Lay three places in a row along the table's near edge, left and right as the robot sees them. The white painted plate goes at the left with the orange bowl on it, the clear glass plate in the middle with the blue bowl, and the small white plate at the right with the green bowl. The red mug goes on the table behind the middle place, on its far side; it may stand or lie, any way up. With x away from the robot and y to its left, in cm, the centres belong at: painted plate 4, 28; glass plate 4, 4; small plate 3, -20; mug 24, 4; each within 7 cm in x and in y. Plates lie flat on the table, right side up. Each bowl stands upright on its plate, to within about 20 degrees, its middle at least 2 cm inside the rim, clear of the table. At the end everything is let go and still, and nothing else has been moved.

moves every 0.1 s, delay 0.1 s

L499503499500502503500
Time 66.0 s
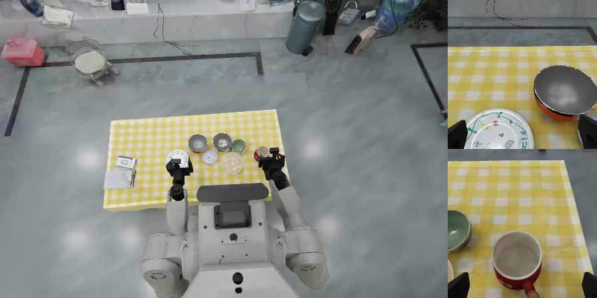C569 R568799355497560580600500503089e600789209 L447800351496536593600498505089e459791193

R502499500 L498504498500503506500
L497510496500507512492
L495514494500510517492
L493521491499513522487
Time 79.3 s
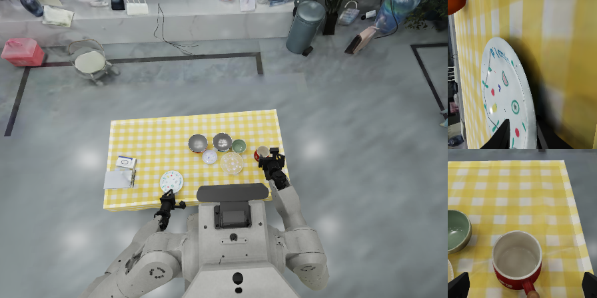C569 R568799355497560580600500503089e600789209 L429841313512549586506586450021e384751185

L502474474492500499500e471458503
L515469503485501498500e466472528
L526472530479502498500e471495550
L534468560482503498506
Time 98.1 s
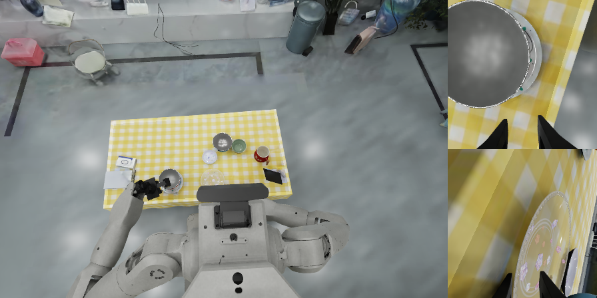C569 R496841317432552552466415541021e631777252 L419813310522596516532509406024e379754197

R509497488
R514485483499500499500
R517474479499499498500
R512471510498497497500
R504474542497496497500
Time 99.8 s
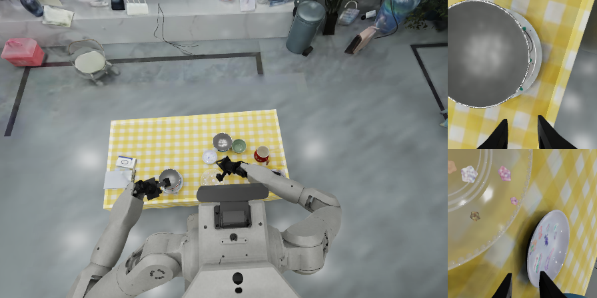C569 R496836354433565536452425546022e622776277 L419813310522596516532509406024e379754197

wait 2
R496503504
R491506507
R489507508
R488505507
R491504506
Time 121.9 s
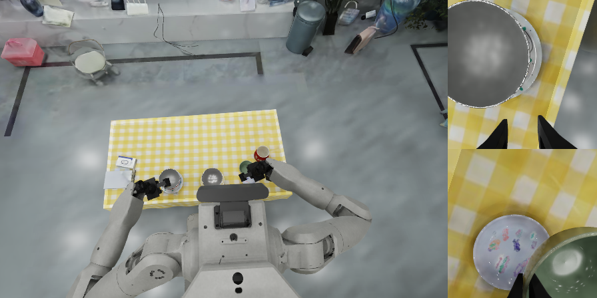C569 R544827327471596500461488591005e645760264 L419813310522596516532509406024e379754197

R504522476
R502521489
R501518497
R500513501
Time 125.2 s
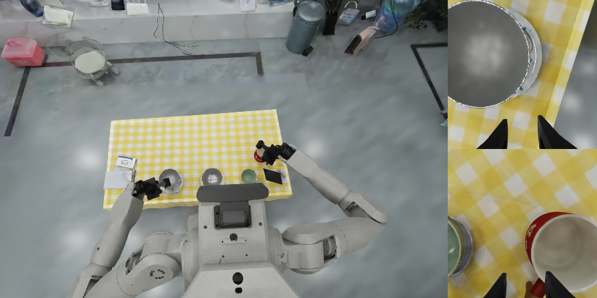C569 R564815357465592519556504583030e653749266 L419813310522596516532509406024e379754197

hold
R498501498
R498500499
hold
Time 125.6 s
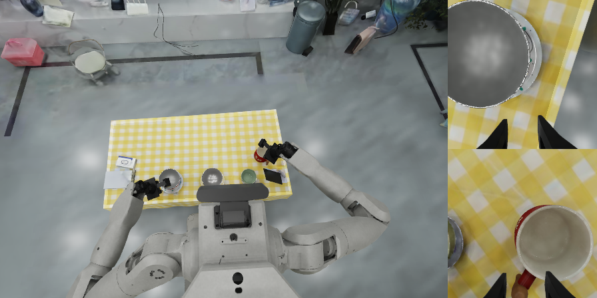C569 R566814358467592520557503582030e654747266 L419813310522596516532509406024e379754197

hold
R497504500
R494509501
R489519502
R487525503e491510510
R487525505e492508512
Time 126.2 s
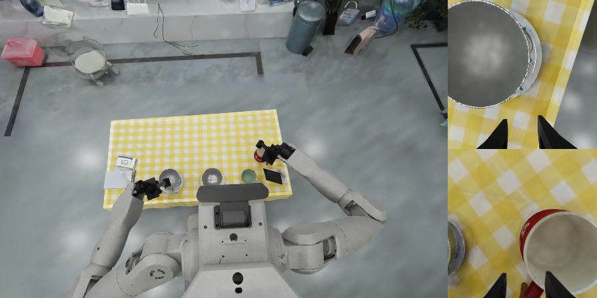C569 R563820357467592519557504582030e652749267 L419813310522596516532509406024e379754197

R490519508
R495512511
R497510507
R499506501500500500470e500497505
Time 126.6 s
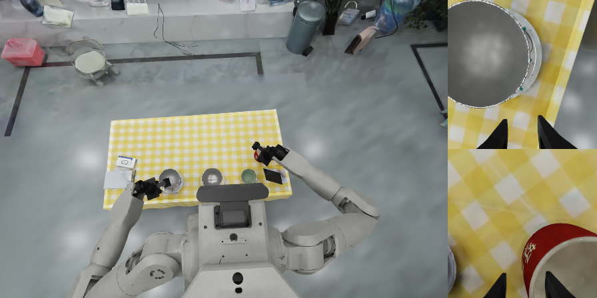C569 R559827359466592519557504582031e649753270 L419813310522596516532509406024e379754197

R500503500500500500470e502495504
R501499501500500500484
R502499502500500500493
R502500501500500500493
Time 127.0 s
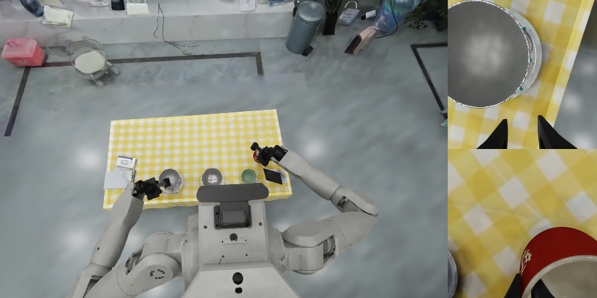C569 R557829359466592519556504583009e648753272 L419813310522596516532509406024e379754197

R502499501500500500493
R501491501
R501483501
R502480500
R501477504e508484506
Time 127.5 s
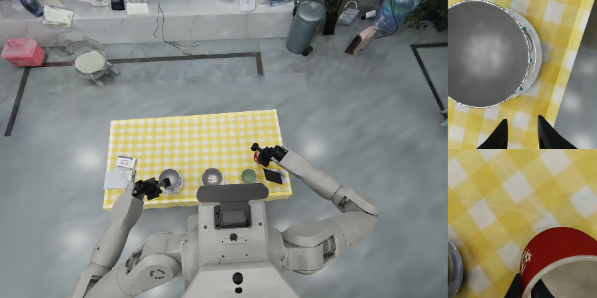C569 R558826357466593517556506583009e649751272 L419813310522596516532509406024e379754197

R501484506e506487507
R503488508
R502494507
R500497503
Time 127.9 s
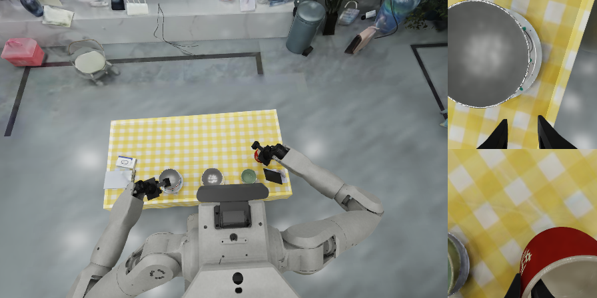C569 R558823357466592517556506583009e651748273 L419813310522596516532509406024e379754197

R499497503
R500497503
R500497502
R499498502
R500498502
R500499502
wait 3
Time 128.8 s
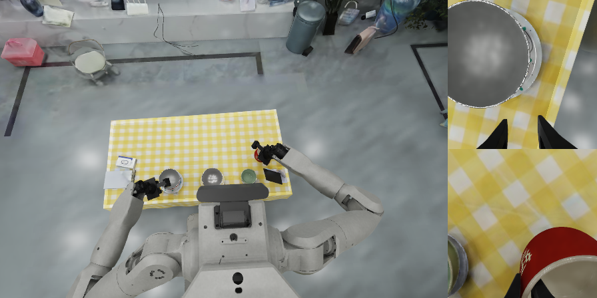C569 R558822358466592518556505583009e651748274 L419813310522596516532509406024e379754197

hold
R495500500500498500493
R490500502500496500493
R479500503500492500493
R469499506500489500493
R454497508500485501493e483500539
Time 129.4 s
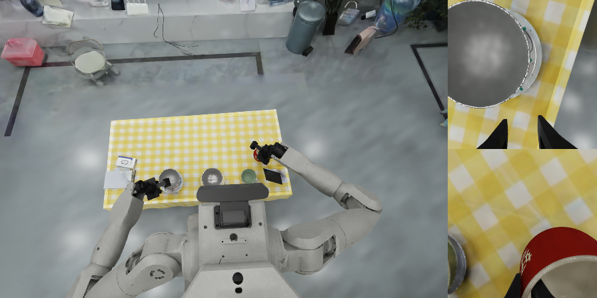C569 R555823358467593515550504587009e649748277 L419813310522596516532509406024e379754197

R446494511501482502493e478499547
R441493515501478501493e472498554
R434492519502476500493e464499560
R427492519502474501493e456498564
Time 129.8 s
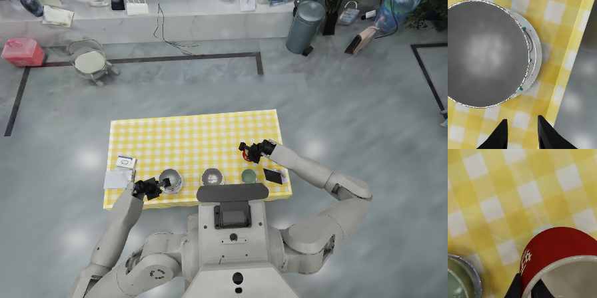C569 R540824359463593507531505595009e642749290 L419813310522596516532509406024e379754197

R422492517501472501493e451497565
R422493516501472501493e446495564
R424493517501473500493e443494561
R427492516501474500493e441493555
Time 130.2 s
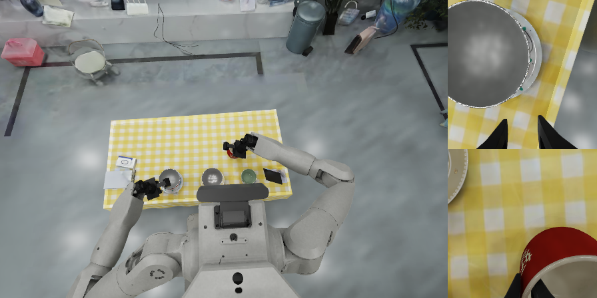C569 R515823363462592494498506600008e625748309 L419813310522596516532509406024e379754197

R430493515501475500493e439493550
R435497512501478501493e441494542
R440500510501481501493e443497534
R456505506500486500493e456501522
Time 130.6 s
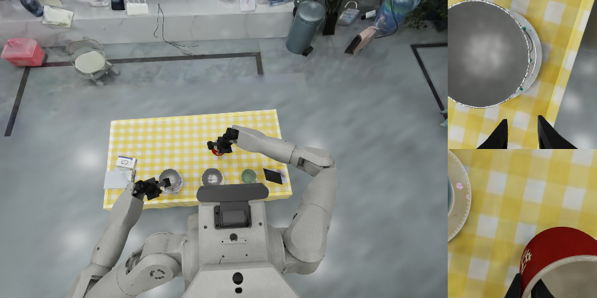C569 R494823367464592485471504596008e607747323 L419813310522596516532509406024e379754197

R472510503500490500493
R488514499499495500493
R500517498
R505516499
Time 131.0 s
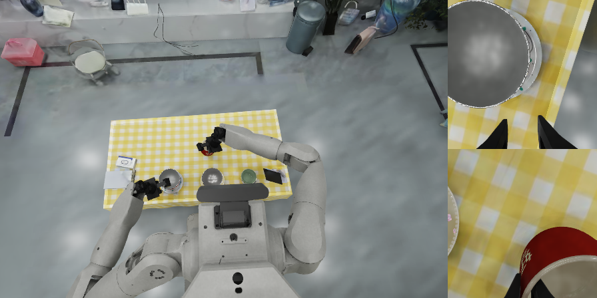C569 R484825367465592482462503592008e596748327 L419813310522596516532509406024e379754197

R502512498
R499506497499500500518e498508495
R500502497500500500518e499507495
R500501497499500500514
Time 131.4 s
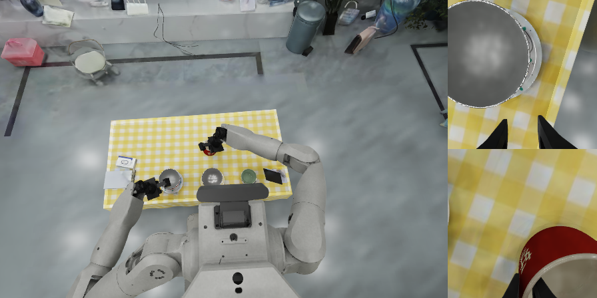C569 R486827370464592484463502593023e596749326 L419813310522596516532509406024e379754197

R502505494
R502506494
R502506495
R502506495
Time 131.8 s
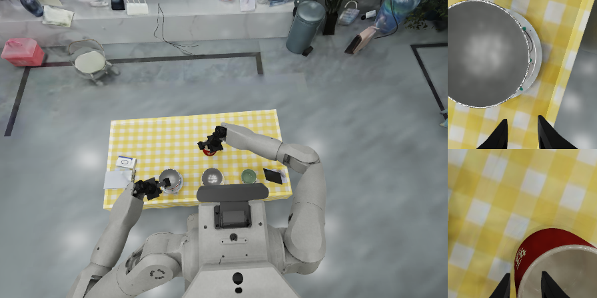C569 R485826370464592483462502593024e596750326 L419813310522596516532509406024e379754197

R502505496
R501503498
R500502499
hold
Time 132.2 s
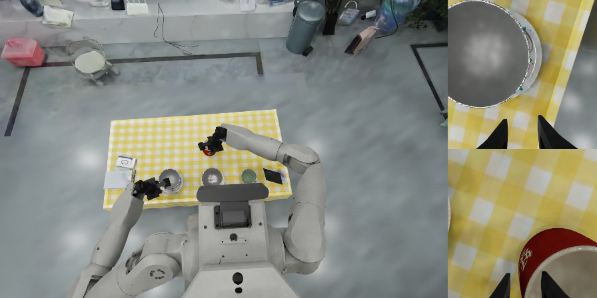C569 R486827369465592483462503593024e596750326 L419813310522596516532509406024e379754197

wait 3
R502495500
R504489501
R509477504
R514469506
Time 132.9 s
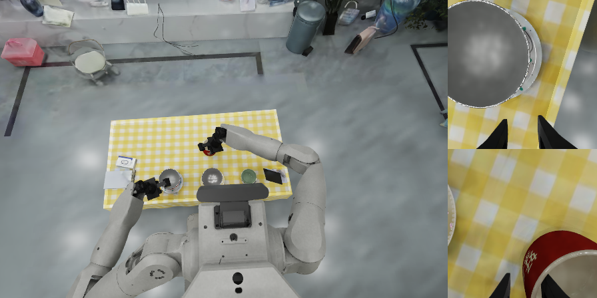C569 R486826367465592481461504592024e597749326 L419813310522596516532509406024e379754197

R524465509
R529465510
R530475505
R528483502
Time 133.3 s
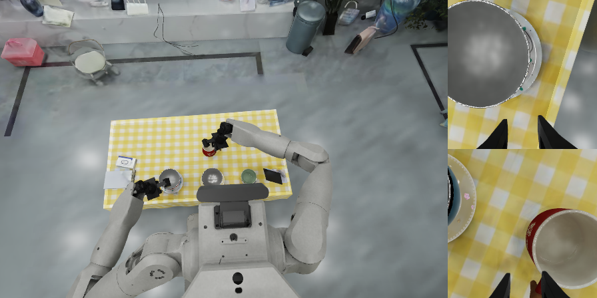C569 R495813370465592482462504592024e606743326 L419813310522596516532509406024e379754197

R519490500
R513492500
R506495501
R502497500
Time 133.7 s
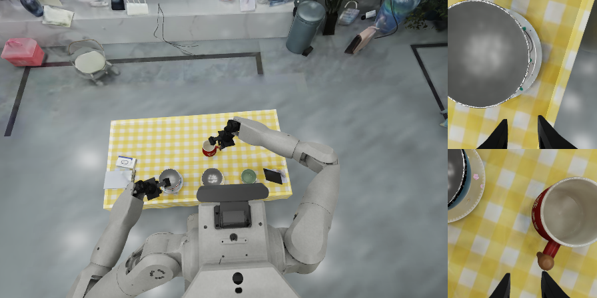C569 R502811370465592482463504593024e611741324 L419813310522596516532509406024e379754197

R500498500
R499498501
R499498501
R499498501
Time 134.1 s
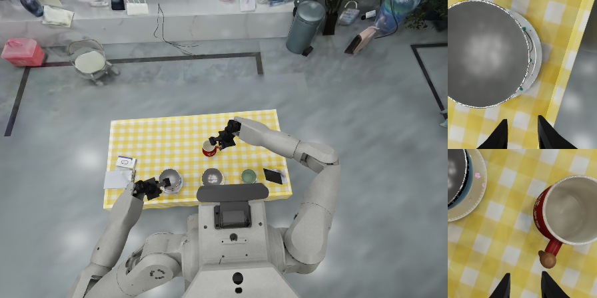C569 R502810370465592482463504593024e612740324 L419813310522596516532509406024e379754197

hold
hold
hold
hold
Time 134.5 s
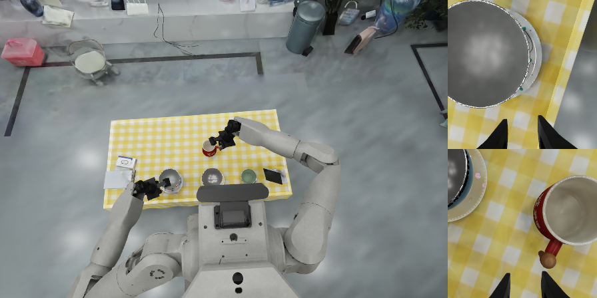C569 R502810370465592482463504593024e612740324 L419813310522596516532509406024e379754197

hold
hold
hold
hold
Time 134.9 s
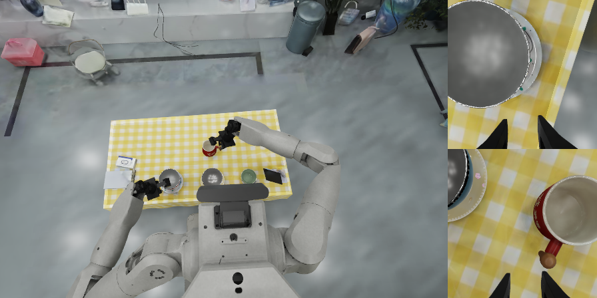C569 R502810370465592482463504593024e612740324 L419813310522596516532509406024e379754197

done
